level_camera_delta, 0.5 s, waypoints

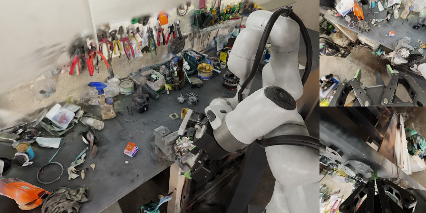R 191 971 895, -43 77 48, -21 43 -88, 6. L 100 599 442, -46 88 15, 29 -2 96, 88. Camera 997, 1 64 77, 100 -1 0

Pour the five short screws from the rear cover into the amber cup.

R491444519489528514494 L500500500500500500501
